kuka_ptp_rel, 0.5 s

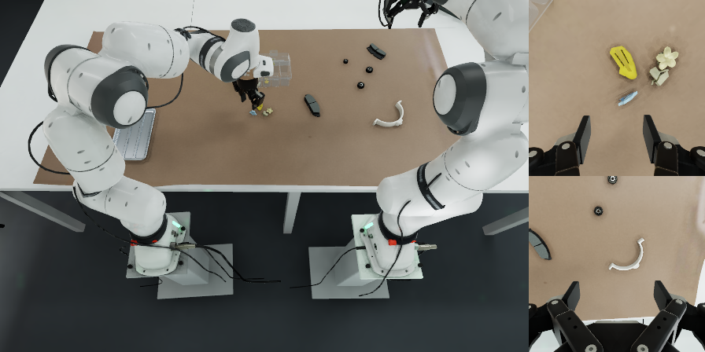R joints -1 -5 1 -99 -3 91 4, 520 -410 337, -6 -6 -100, -3 -100 6, 87. L joints -23 8 -17 -124 6 132 0, 452 83 64, 1 2 -100, -66 -75 -2, 54. Camera -302 3 987, 43 2 -90, 1 -100 -2

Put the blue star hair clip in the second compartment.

R: GRIP(87.6)
L: PTP_REL {A1 -0.03, A2 0.10, A3 0.06, A4 -0.07, A5 0.09, A6 0.16, A7 -0.01}
L: GRIP(53.7)
